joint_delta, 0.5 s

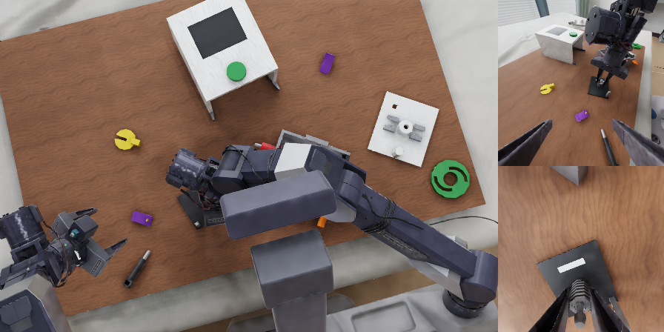R joints 55 145 -118 39 -15 144, 280 89 55, 2 22 -97, -100 10 0, 20. L joints 12 79 -35 7 -41 63, 266 274 190, 27 -55 -79, -85 -52 7, 77. Camera 136 39 1342, 15 -4 -99, -28 -96 0

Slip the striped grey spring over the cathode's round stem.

R497508490508503495517 L500500500500500500501
